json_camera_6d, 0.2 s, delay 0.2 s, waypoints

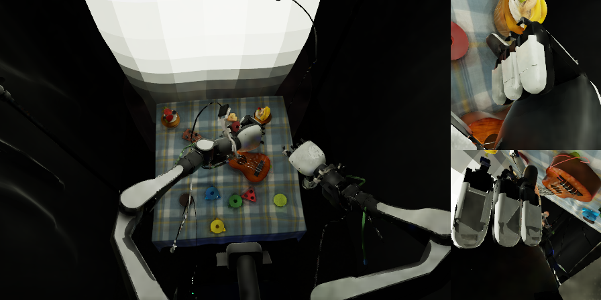R 238 55 1082, -41 34 84, 49 86 -11, 93, tips 37 135 71, 40 13 87, 26 79 3, 39 82 -12, 57 74 -22. L 56 -85 1179, -10 -23 97, 99 -14 7, 56, tips 21 -114 83, 22 -35 89, 19 -76 14, 35 -76 4, 52 -75 -7. Camera 1095, -1 -37 -93
{"right": {"position": [0.238, 0.055, 1.082], "rotation": [0.766, -0.373, 0.525, 0.495, 0.862, -0.110], "gripper": 0.093, "thumb": [0.037, 0.135, 0.071], "index": [0.040, 0.013, 0.087], "middle": [0.026, 0.079, 0.003], "ring": [0.039, 0.082, -0.012], "little": [0.057, 0.074, -0.022]}, "left": {"position": [0.056, -0.085, 1.179], "rotation": [-0.114, -0.963, -0.245, 0.988, -0.135, 0.073], "gripper": 0.056, "thumb": [0.021, -0.114, 0.083], "index": [0.022, -0.035, 0.089], "middle": [0.019, -0.076, 0.014], "ring": [0.035, -0.076, 0.004], "little": [0.052, -0.075, -0.007]}}

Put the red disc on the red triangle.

{"right": {"position": [0.238, 0.055, 1.082], "rotation": [0.765, -0.373, 0.525, 0.495, 0.862, -0.110], "gripper": 0.093, "thumb": [0.037, 0.135, 0.071], "index": [0.040, 0.013, 0.087], "middle": [0.026, 0.079, 0.003], "ring": [0.039, 0.082, -0.012], "little": [0.057, 0.074, -0.022]}, "left": {"position": [0.047, -0.087, 1.182], "rotation": [-0.118, -0.961, -0.252, 0.987, -0.141, 0.078], "gripper": 0.062, "thumb": [0.021, -0.113, 0.083], "index": [0.023, -0.036, 0.089], "middle": [0.019, -0.076, 0.014], "ring": [0.035, -0.076, 0.004], "little": [0.052, -0.075, -0.007]}}
